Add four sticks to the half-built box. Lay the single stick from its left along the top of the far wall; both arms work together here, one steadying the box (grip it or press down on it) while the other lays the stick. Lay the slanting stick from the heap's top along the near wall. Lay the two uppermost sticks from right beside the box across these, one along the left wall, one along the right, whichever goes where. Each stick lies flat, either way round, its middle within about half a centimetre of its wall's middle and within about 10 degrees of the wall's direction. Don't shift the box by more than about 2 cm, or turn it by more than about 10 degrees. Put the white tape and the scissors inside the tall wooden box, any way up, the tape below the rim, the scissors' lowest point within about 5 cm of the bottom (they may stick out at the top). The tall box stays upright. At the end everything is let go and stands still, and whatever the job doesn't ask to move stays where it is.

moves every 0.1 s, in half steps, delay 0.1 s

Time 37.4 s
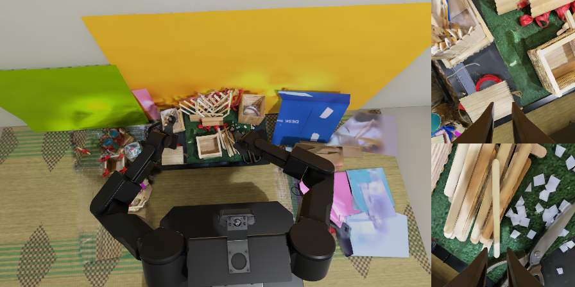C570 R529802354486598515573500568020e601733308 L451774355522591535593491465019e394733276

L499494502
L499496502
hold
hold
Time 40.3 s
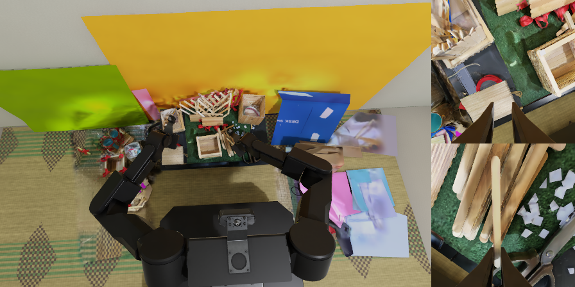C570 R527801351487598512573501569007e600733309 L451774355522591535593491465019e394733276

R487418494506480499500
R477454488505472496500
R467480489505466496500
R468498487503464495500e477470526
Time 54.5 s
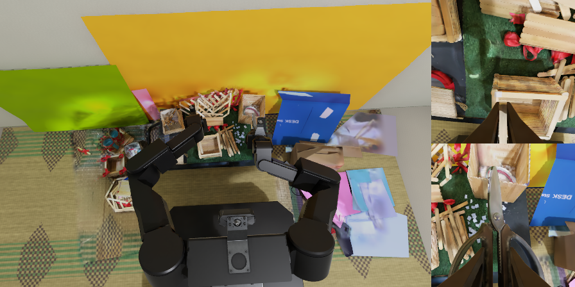C570 R544764357502579562600498499026e608737302 L477783368502599515598495519008e426724310

R497458562483504501490e486430553 L491540485
R497458546e494434543 L490532486
R501468536499500497490 L490516494
R501484524489498498490 L489506503
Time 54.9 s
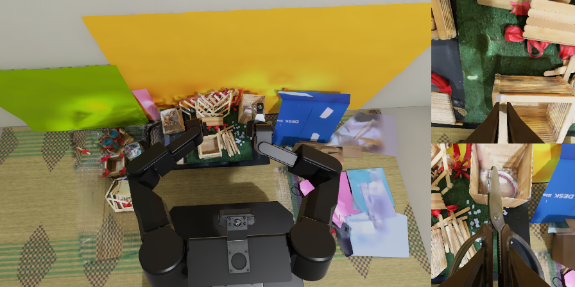C570 R544758366502585552600499499026e606727309 L477788366503599515599495516008e425727308

R505486529489502498490 L489508503
R500476531494502501490e493448526 L490510501
R490470527499500502490e492442528 L491510499
R498472522500498496490 L491510499e497494501
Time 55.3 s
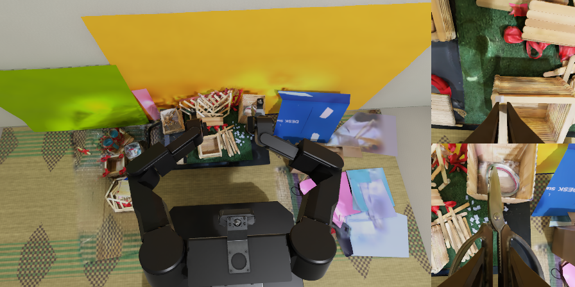C570 R544759369501590543600499499026e606722311 L478789366503599515599495516008e425727308

R503484518 L490510501e497494501
R501490517496502500490 L486506503
R495484516496500500490e493454519 L483506504
R490480515e493448519 L485504505
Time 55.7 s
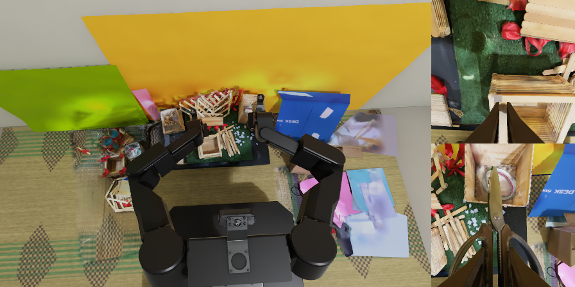C570 R545758371502592539600499498026e605717314 L478790365504599514599494516008e426727308

R497476512505498496490 L484502507
R500490504 L484502507
L485502505
R500496500 L486502503
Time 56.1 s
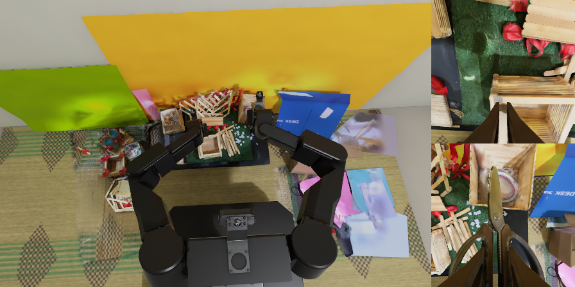C570 R544756373502592540600498499026e604712316 L478790365504599514598494516008e425727308

R498496499 L492502502
R497494501 L494502501
R499494502
R499494502
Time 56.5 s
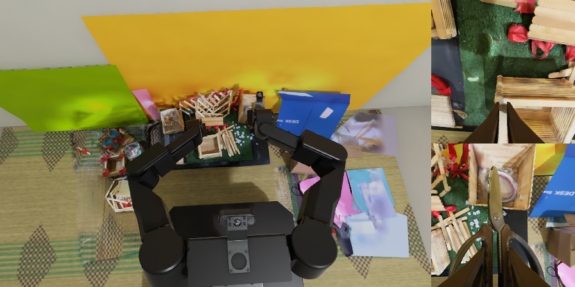C570 R544756373502592540600498499026e604712316 L477791366503599514598495517008e425727308

R500496500
hold
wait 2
R503510518486502500490 L500502500
R504520535470504502490 L500504500
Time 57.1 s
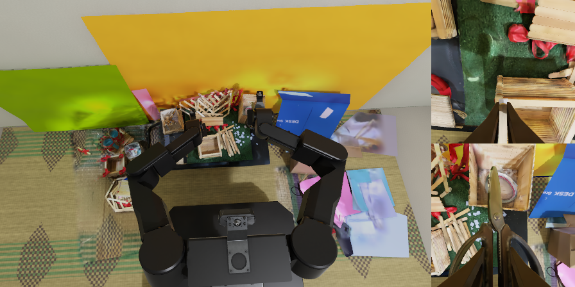C570 R544756373502592538600498500026e603711316 L476791366503599514598495517008e425727308

R509530557464510501490 L500506500502500501500
R509536560463512503490e444464533 L502506501504500500500
R510546551473510502490e447470528 L503506499
R520542548489508495490 L504508493
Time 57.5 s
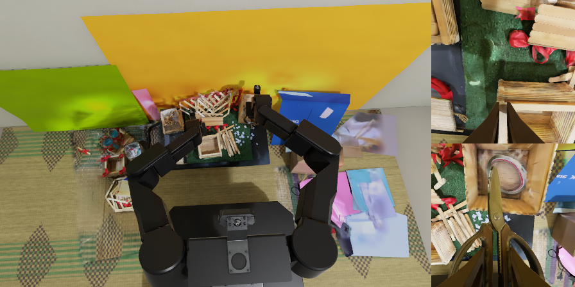C570 R544762381499599514600501499026e597707320 L476791367502599517598495517008e425727308

R512544526489506498490 L504510493500500500500
R503534511491504499490 L504508493
R494530506493502500490e477492509 L507506493
R494530506e479490508 L507508493
